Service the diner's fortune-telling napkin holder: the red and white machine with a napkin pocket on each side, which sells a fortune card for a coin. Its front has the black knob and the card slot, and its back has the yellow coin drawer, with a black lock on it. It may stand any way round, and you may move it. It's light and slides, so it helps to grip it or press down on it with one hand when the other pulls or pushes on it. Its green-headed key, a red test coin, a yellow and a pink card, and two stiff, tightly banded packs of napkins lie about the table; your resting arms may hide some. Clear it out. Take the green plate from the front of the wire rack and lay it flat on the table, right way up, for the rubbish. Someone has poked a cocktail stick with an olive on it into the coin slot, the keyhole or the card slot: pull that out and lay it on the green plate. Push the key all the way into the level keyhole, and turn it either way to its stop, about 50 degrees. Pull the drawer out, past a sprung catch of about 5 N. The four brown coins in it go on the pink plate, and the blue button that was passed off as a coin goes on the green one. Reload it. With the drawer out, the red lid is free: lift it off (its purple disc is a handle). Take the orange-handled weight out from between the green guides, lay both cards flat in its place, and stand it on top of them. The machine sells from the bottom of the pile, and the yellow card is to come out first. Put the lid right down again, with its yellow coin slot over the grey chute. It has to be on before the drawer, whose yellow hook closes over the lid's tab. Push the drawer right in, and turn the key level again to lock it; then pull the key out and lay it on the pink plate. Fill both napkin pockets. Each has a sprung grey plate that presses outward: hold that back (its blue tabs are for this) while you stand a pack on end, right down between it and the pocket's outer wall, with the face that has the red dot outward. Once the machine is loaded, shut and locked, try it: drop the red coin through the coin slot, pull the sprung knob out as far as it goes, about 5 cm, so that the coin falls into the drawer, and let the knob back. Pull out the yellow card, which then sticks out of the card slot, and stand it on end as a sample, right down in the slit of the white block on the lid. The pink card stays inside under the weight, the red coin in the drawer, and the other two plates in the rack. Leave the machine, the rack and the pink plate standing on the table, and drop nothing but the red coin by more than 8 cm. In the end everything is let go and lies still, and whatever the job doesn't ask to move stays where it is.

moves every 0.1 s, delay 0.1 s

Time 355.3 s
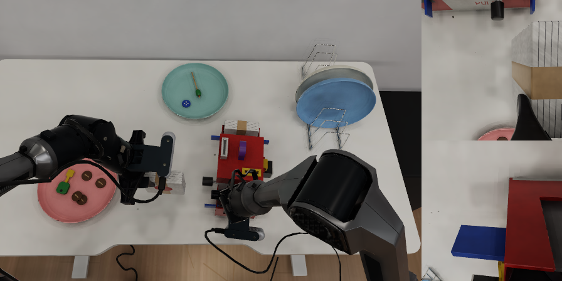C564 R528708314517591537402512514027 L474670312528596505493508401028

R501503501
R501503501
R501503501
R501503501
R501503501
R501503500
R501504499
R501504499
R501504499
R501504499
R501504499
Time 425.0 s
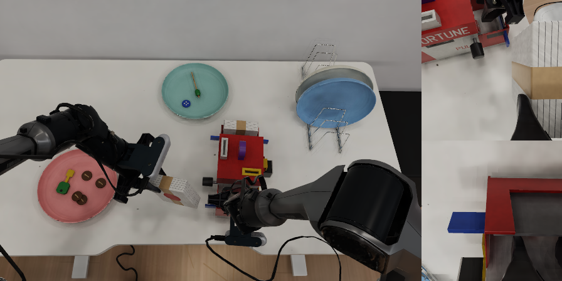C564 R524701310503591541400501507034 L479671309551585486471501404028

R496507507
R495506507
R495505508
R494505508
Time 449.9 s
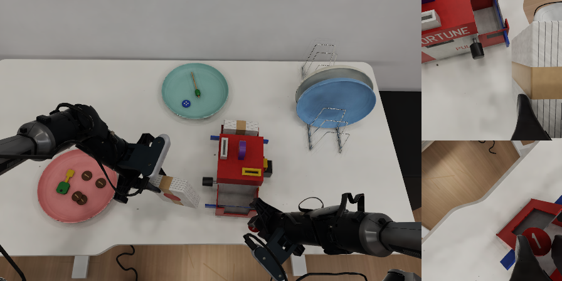C564 R529686288459588522436454562027 L479671309551585486471501404028

R497490499488514518500
R498489499488514518500
R498487499487514518500
R498487498487513518500
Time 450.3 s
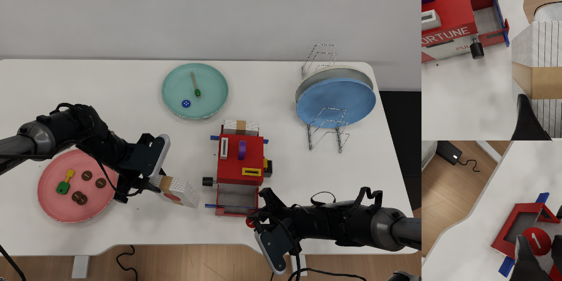C564 R527682290446581521457451576027 L479671309551585486471501404028

R501490496486512517500
R503493495486512517500
R508500494484512515500
R511507493482511514500
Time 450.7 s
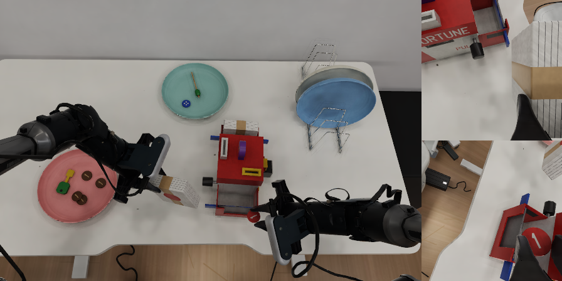C564 R528678292435573522478455587027 L479671309551585486471501404028

R514514492481509512500 L515498499501498503490
R514517491482508510500 L530497498501496506490
R512517490485506508500 L538496498502494508490
R514519490485506508500 L541496500503493508490
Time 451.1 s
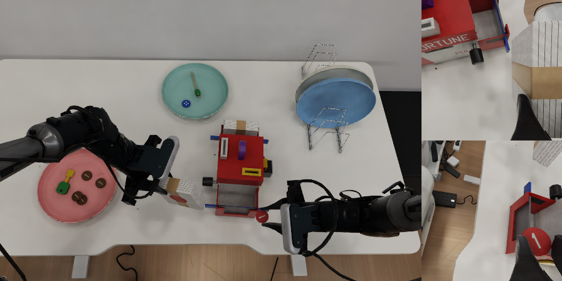C564 R534683292430569517495472596027 L486671307547587487473500404028

R516522491484506508500 L542496501503492509490
R515521492484505507500 L539496502503492508490
R516522494485505507500 L540496502504492508490
R517523495485506507500 L542496502504492508490
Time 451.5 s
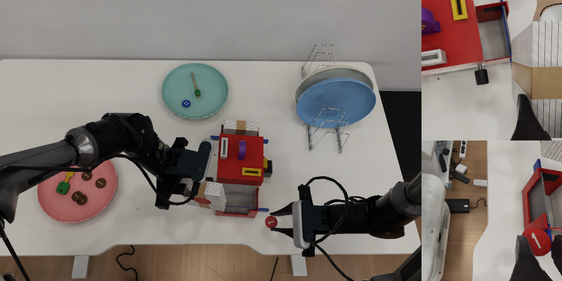C564 R540691291428569511504488599027 L498670306538592490480498402028

R516522495486506507500 L541495502504492507490
R508513495491503505500 L536496503504493506490
R501504494495501504500 L530497501503494506490
R497500493496500503500 L525497501502495505490
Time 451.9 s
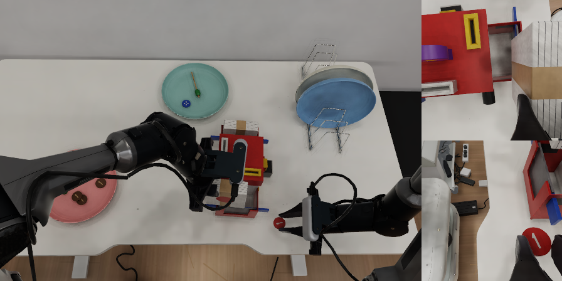C564 R545697292427567509509497600027 L509670307532595496487500401028

R497499494497500503500 L520498500502496504490
R497499494497500503500 L517497500502497503490
R497499494497500503500 L513497500502498502490
R497498495498500503500 L508500500
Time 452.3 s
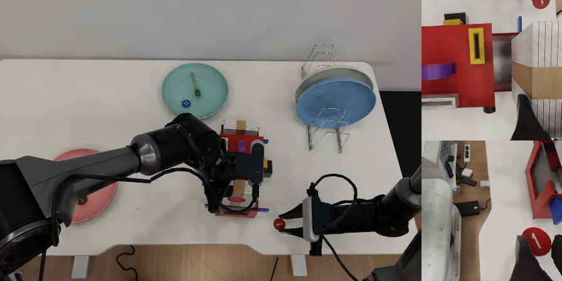C564 R545697291426567508509498600027 L515670306527596498491500400028

R498498497 L505503501
R498498499 L504505502
R499499499 L504506503
L504506503
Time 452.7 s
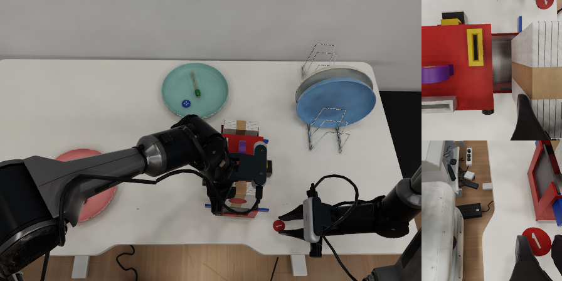C564 R544697291425566507509500600027 L515672306525597497492499400028

L504505503
L504503502
L503501502
L503500502
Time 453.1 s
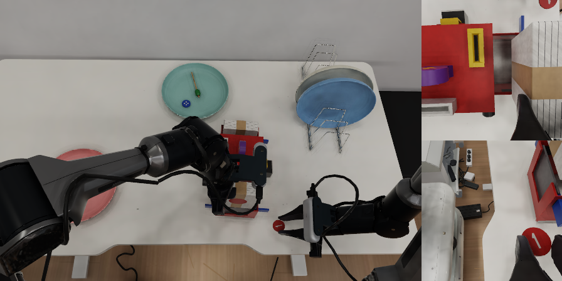C564 R544697291425565507509500600027 L515673306525597498492500400028

L503500502
L503500502
L503500501
hold
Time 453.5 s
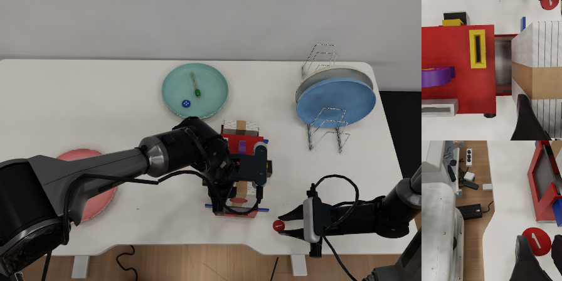C564 R544697290425565507509500600027 L516673307526596499493501400028

hold
hold
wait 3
R494503501
R489505503
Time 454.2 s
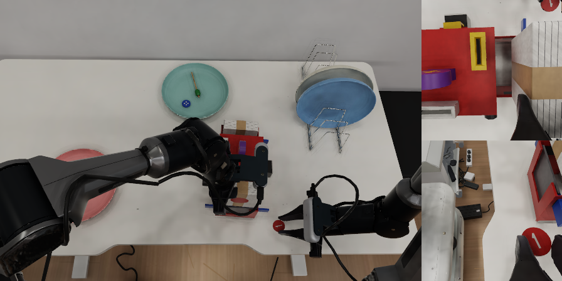C564 R544697290425565507509500600027 L516673307527596499492501400028

R490505503
R491506505
R491506505501501500500
R491507506
